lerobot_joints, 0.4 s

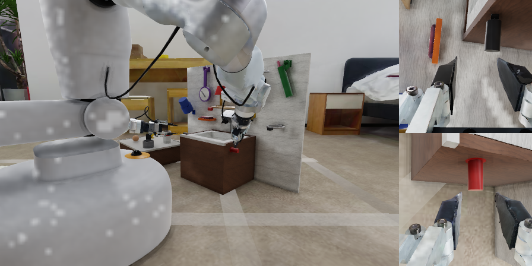R joints -44 31 -9 102 -10 -4 -40, 462 -192 241, 41 49 -77, 86 7 51, 30. L joints 38 -26 59 -96 17 15 -54, 429 216 248, 92 -37 -13, -18 -11 -98, 38. Camera -212 -768 448, 62 76 -18, 77 -63 0
{"right_j1.pos": -44.2, "right_j2.pos": 30.7, "right_j3.pos": -9.3, "right_j4.pos": 101.7, "right_j5.pos": -9.7, "right_j6.pos": -4.0, "right_j7.pos": -40.0, "right_grip.pos": 32, "left_j1.pos": 38.2, "left_j2.pos": -26.4, "left_j3.pos": 59.1, "left_j4.pos": -96.2, "left_j5.pos": 17.3, "left_j6.pos": 15.0, "left_j7.pos": -53.5, "left_grip.pos": 40}

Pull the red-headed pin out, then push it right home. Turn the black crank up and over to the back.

{"right_j1.pos": -44.2, "right_j2.pos": 30.7, "right_j3.pos": -9.3, "right_j4.pos": 101.7, "right_j5.pos": -9.7, "right_j6.pos": -4.0, "right_j7.pos": -40.0, "right_grip.pos": 32, "left_j1.pos": 39.6, "left_j2.pos": -28.5, "left_j3.pos": 58.1, "left_j4.pos": -92.5, "left_j5.pos": 21.8, "left_j6.pos": 15.4, "left_j7.pos": -53.5, "left_grip.pos": 35}
